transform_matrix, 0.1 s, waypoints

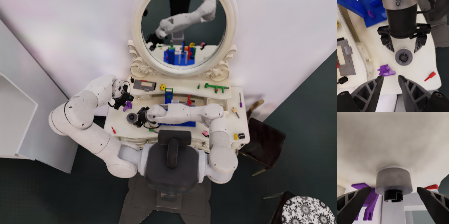R 374 258 53, 20 67 -71, -96 29 1, 82. L 387 290 230, 19 -10 -98, -94 28 -21, 26. Camera -199 12 1242, 47 2 -88, 6 -100 1
right matrix: -0.213 -0.957 0.199 0.374 -0.679 0.291 0.675 0.258 -0.703 0.009 -0.711 0.053; gripper: 0.082
left matrix: -0.293 -0.936 0.194 0.387 -0.955 0.279 -0.098 0.290 0.038 -0.215 -0.976 0.230; gripper: 0.026

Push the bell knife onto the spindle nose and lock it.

right matrix: -0.212 -0.955 0.209 0.374 -0.677 0.298 0.673 0.263 -0.704 0.001 -0.710 0.045
left matrix: -0.295 -0.935 0.197 0.387 -0.954 0.278 -0.111 0.290 0.049 -0.220 -0.974 0.230
